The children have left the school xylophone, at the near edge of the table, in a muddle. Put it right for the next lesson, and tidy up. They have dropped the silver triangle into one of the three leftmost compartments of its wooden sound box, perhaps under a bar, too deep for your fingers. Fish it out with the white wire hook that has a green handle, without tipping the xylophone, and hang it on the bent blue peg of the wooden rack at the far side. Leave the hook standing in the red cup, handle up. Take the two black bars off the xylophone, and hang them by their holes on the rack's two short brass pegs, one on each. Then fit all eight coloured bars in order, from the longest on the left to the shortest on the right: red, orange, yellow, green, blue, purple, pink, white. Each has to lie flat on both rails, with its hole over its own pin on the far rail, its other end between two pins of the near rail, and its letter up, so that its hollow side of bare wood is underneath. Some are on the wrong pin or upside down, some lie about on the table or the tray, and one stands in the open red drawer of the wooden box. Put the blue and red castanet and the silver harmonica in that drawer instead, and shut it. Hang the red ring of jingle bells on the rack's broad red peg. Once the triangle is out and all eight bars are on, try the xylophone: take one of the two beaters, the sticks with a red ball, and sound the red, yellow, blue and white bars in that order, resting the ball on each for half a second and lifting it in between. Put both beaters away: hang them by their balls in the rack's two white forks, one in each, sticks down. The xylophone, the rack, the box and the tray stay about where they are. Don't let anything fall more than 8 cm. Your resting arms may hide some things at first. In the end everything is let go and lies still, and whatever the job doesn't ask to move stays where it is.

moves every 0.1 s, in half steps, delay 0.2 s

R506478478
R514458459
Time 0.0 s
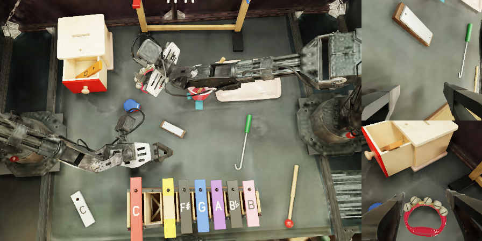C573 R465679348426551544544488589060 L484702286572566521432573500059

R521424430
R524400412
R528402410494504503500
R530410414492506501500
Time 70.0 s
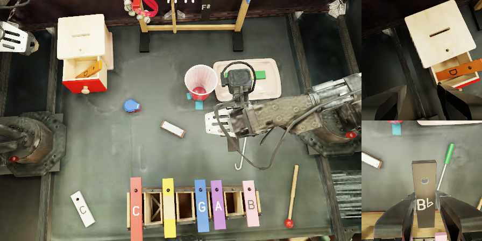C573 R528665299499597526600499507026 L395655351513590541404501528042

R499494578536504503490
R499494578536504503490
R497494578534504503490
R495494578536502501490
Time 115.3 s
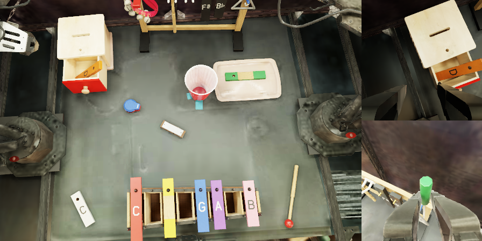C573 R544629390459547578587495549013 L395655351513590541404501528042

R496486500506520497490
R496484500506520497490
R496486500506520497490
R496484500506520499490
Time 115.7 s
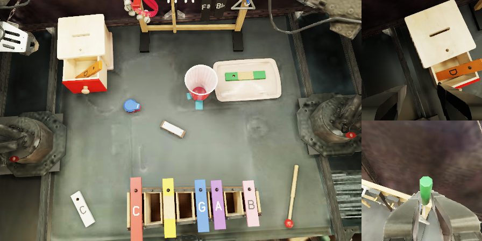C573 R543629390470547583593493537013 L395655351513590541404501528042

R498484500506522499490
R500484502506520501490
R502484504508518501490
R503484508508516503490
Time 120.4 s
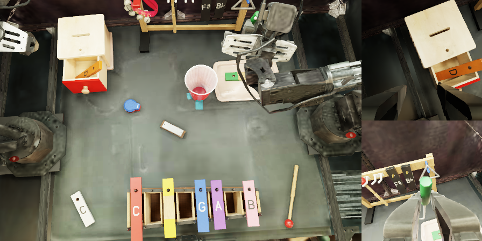C573 R537635351502534594599515493013 L395655351513590541404501528042

R457536442507514507490
R468528453506510505490
R472528459506510505490
R472530459505512507490
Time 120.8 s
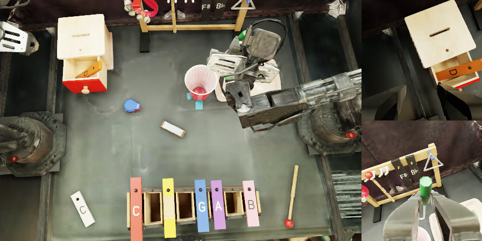C573 R530639343507530595597522486013 L395655351513590541404501528042

R472542457506510505490
R474548459506508505490
R479556468504508502490
R484562474502508500490
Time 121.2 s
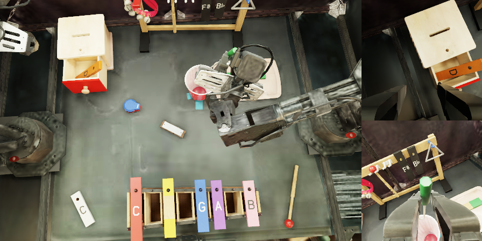C573 R524644335511527596594528481013 L395655351513590541404501528042

R492564483
R497564488502504498490
R501560492
R504560496
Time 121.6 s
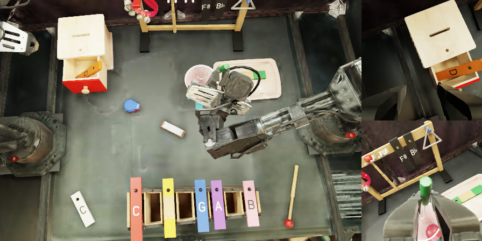C573 R521654331513527595592532478013 L395655351513590541404501528042

R508558499501500494490
R510558501501500494490
R510554501501500494490
R512548501501500492490
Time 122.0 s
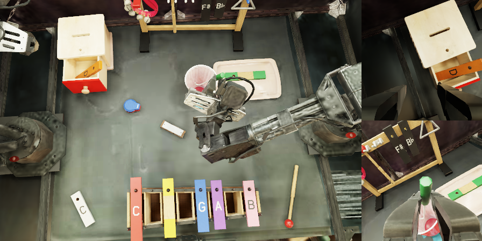C573 R520663330513527595592533478013 L395655351513590541404501528042

R512542501501500492490
R512528501503500494490
R512524501501500494490
R512522501501500494490
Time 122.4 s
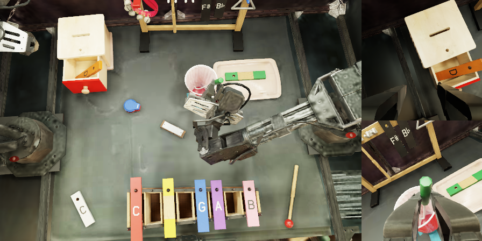C573 R520670330513527595592533478013 L395655351513590541404501528042

R512524501501502494490
R512524503503502492490
R512524501503500492490
R512522501501500494490
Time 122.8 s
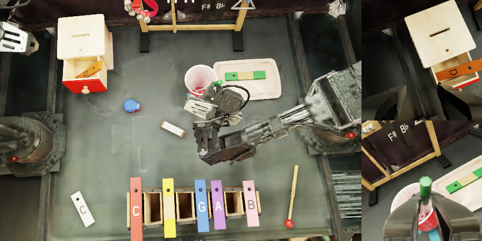C573 R519673330513527595592533478013 L395655351513590541404501528042

R512516503
R514512503501502494490
R514508501503502494490
R514506503503502494490
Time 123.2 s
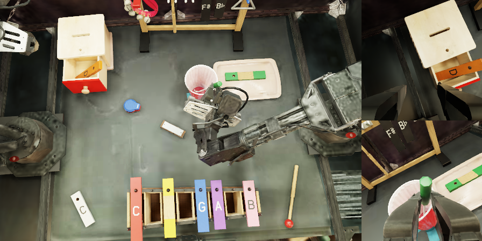C573 R519675330513527595592533478013 L395655351513590541404501528042

R514506503503500494490
R514506503501500492490
R510504503
R506502501
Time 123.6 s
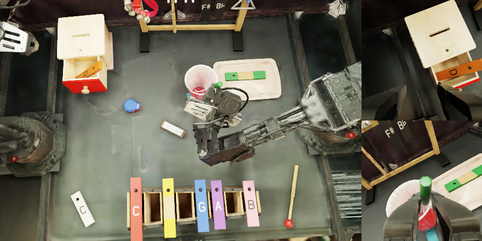C573 R520676330513526596592532478013 L395655351513590541404501528042

hold
hold
hold
hold
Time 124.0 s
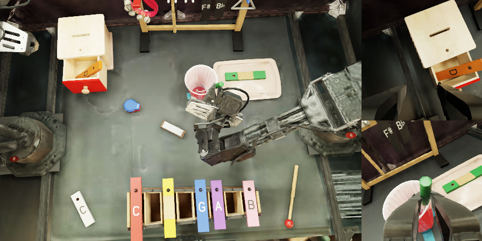C573 R521676331514526596593531478013 L395655351513590541404501528042

hold
R498498498500500502525
R500498500500500502525
R500498500500500502519
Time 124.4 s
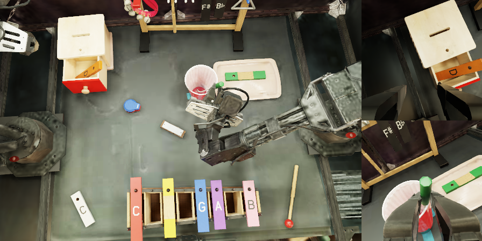C573 R521677331514526596593530478015 L395655351513590541404501528042

hold
hold
hold
hold
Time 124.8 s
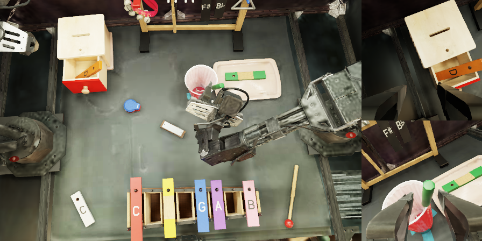C573 R521677331514526596593530478036 L395655351513590541404501528042

R498494482
R493488463
R491484447
R490484439
R500486432
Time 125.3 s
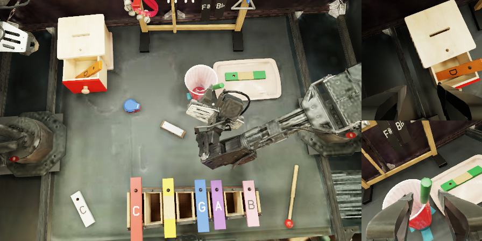C573 R521675327514526596593531478036 L395655351513590541404501528042

R509490423
R516490417
R512494439
R512498439492496497500
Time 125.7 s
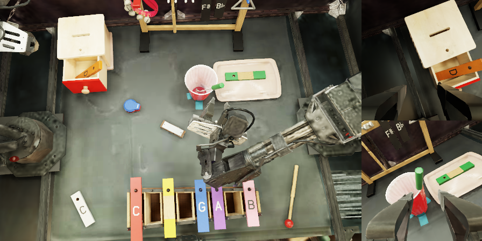C573 R522672315514526596593531478036 L395655351513590541404501528042

R514500433484494495500
R519498421478492494500
R514494439482492496500
R513494443480490496500
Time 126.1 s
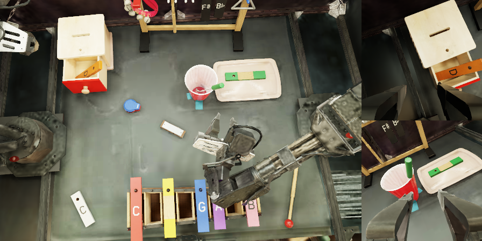C573 R526672304512531594594527479036 L395655351513590541404501528042

R511498443474488494500
R514498435469486493500
R515498429466484495500
R515498429466484495500
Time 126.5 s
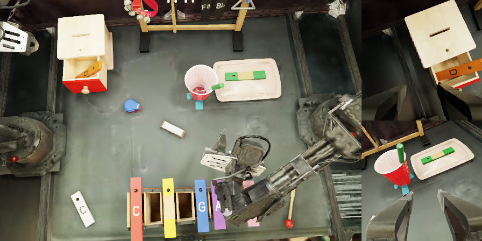C573 R529672294508542590596521482036 L395655351513590541404501528042

R514500431469484493500
R515500429467484493500
R515500429467484493500
R515498427467484493500
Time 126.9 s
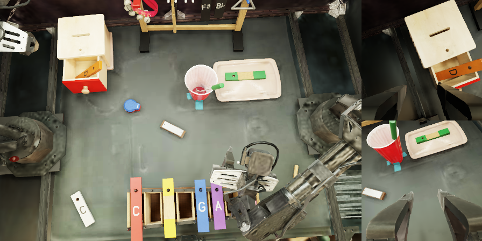C573 R533672282502558582598513489036 L395655351513590541404501528042

R513498427467484493500
R515498427467484493500
R515498429469486493500
R509496451478490496500
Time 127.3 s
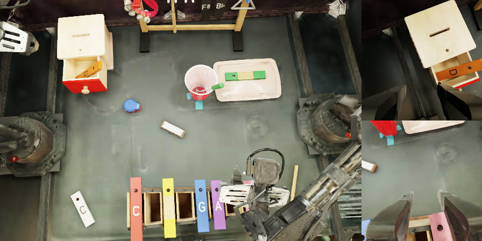C573 R537673270498572569600506496036 L395655351513590541404501528042

R504496456480492496500
R504496458480492496500
R504496458480492498500
R504496462484492499500
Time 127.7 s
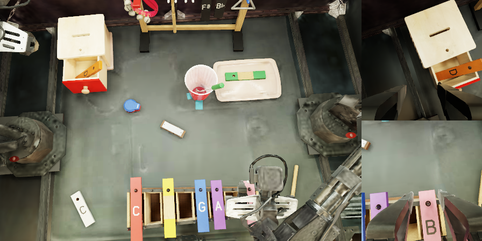C573 R539673262498580559600502502036 L395655351513590541404501528042

R501504472488494499500
R498508482492496501500
R497512486494498501500
R499514488496498500500
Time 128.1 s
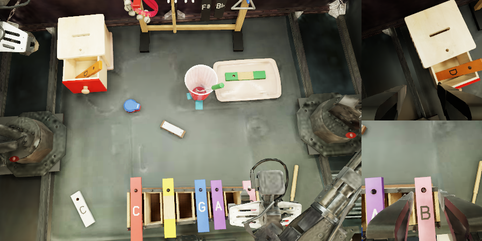C573 R540673257497585553600500505036 L395655351513590541404501528042

R501518492496498500500
R501520492
R501514494
R500508496
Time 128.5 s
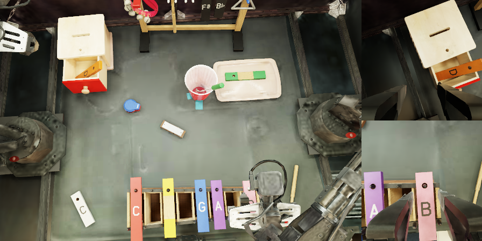C573 R540675256496586550600501507036 L395655351513590541404501528042

R500508496
R500508496
R500506496
R500506496
R498506498
R498504498
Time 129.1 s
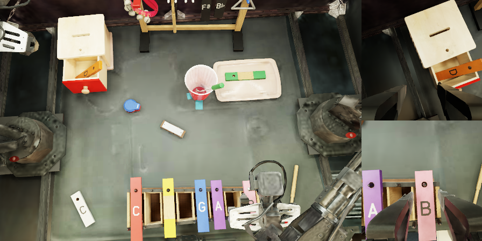C573 R540676255496587550600501507036 L395655351513590541404501528042

hold
hold
hold
hold
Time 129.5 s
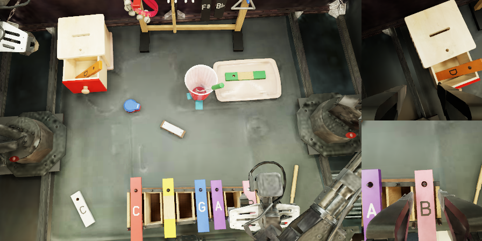C573 R540677255496586550600501507036 L395655351513590541404501528042

R500504500
R500508498
R500514500
R500518500
R502520500
R502520502
R504514502
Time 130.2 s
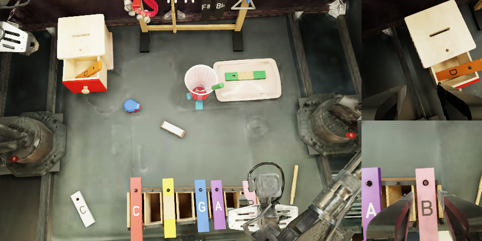C573 R540679255495587550600501507036 L395655351513590541404501528042

R504510504
R504506504
R504504504
R504504502
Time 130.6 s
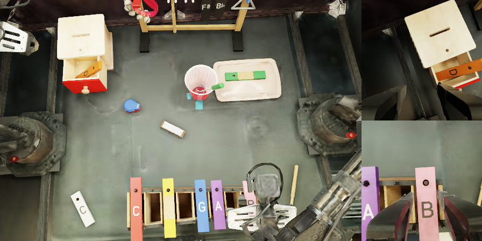C573 R540680255495587550600501507036 L395655351513590541404501528042

R502502502
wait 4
R500502500500500498464
R500502500500500498464
R500500502500500500474
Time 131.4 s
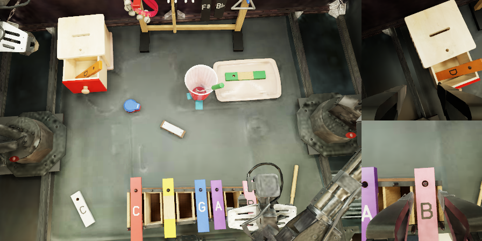C573 R540681255496587550600501507032 L395655351513590541404501528042

R500500502500500500474
R500500500500500498474
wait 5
R498492498
R496484496
R494478495
R494472497
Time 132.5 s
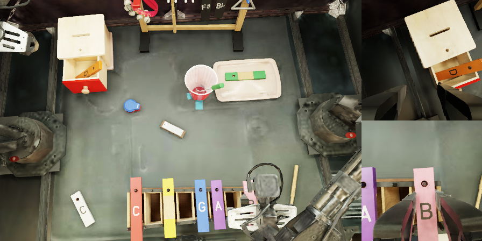C573 R541681255497586551600499507027 L395655351513590541404501528042

R494462497
R496452500
R484444501495500506490
R472438501493502505490
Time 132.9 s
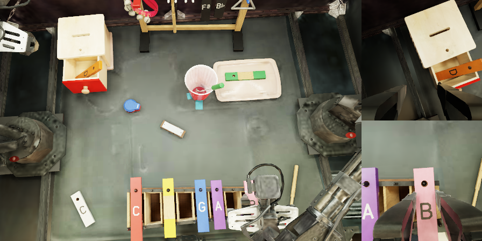C573 R541678255498586552600498507027 L395655351513590541404501528042

R458456500493502505490
R454476502495504506490
R458496502497504506490
R466498501
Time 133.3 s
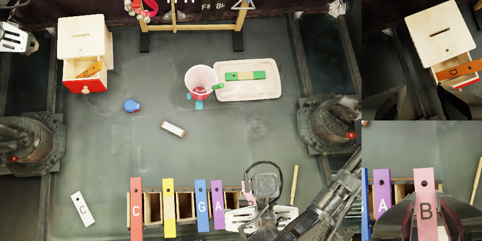C573 R537671254498587550600498507027 L395655351513590541404501528042

R474502500
R480504500
R482504498
R486506501
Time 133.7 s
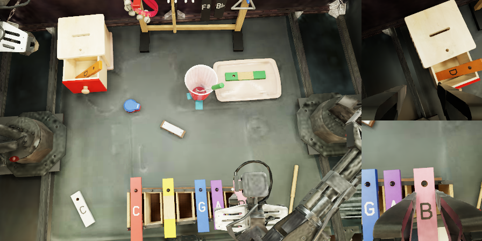C573 R533672255498587550600499506027 L395655351513590541404501528042

R486506501
R488504501
R490500501
R492498501
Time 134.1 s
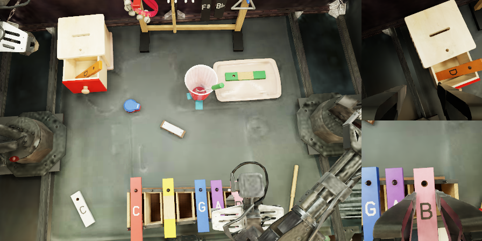C573 R531674254498587549600499506027 L395655351513590541404501528042

R494496503
R494494503
R494494503
R494494503
R496494502
R496494502
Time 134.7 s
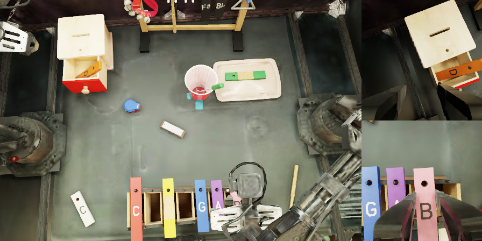C573 R531675254498587549600499506027 L395655351513590541404501528042

R498494500
R498494500
R500496498
R500496500
R500494500
R500496500
hold
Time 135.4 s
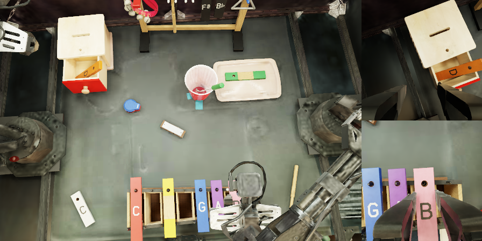C573 R530675254497587549600500506027 L395655351513590541404501528042

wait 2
R502504502
R503506506
R503512506
R503516506
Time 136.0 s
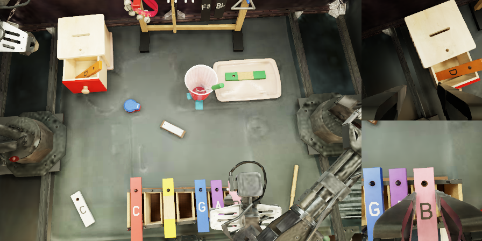C573 R530675254496587549600501506027 L395655351513590541404501528042

R502520504
R502522504
R502524504
R502526502
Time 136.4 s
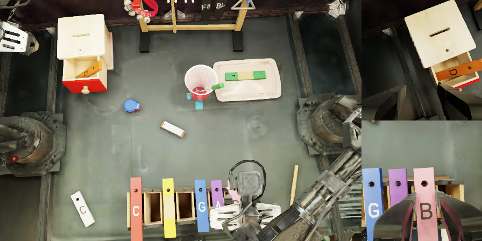C573 R530676255496588548600502506027 L395655351513590541404501528042

R504530502
R502532502
R502528502
R502522502
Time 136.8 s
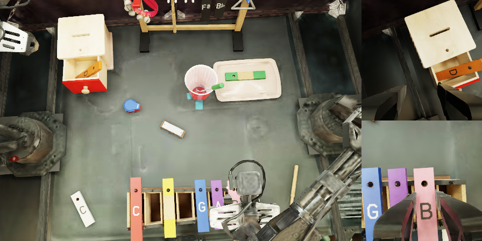C573 R530677255495588548600502506027 L395655351513590541404501528042

R502520502
R502518502
R504512502
R502508502
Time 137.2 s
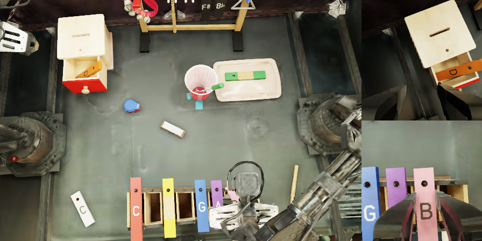C573 R530679255496587548600501506027 L395655351513590541404501528042

R502504502
hold
hold
hold
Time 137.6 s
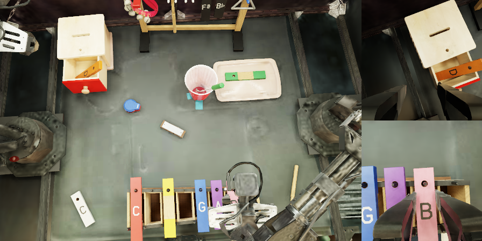C573 R530681255496587549600501506027 L395655351513590541404501528042

R502500500500500500514
R500500500500500500512
R500500500500500500510
hold
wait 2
